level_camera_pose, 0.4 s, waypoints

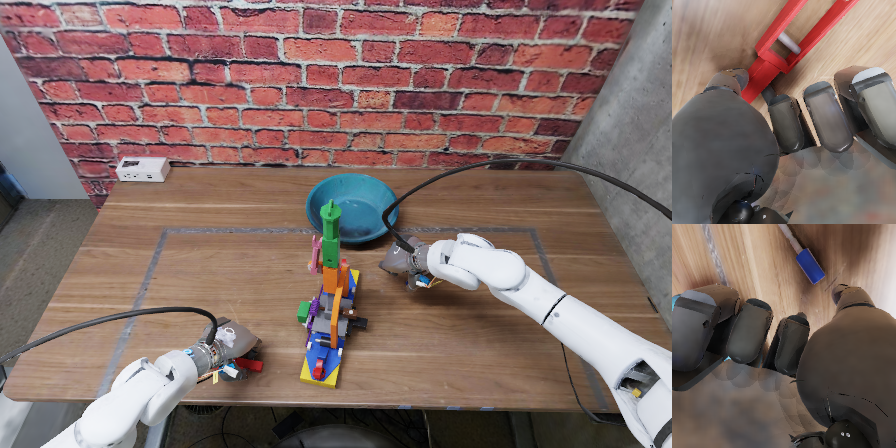R 164 841 557, 21 96 16, 57 0 -82, 36, tips -22 -133 248, -19 -179 249, -3 -137 150, 18 -140 143, 34 -151 127. L -190 878 361, -1 100 1, 16 0 99, 17, tips -42 153 235, -43 178 235, -19 146 142, 0 150 131, 19 159 122. Camera 890, 0 75 66, 100 0 0
R541710389521596516557500418036t500500500i500500500m500500500r500500500l500500500 L452719340499600501516500599017t500500500i500500500m500500500r500500500l500500500

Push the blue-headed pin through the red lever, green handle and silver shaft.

R541710389521596516558500418035 L452719340500600501516499599023t499497501i500501500
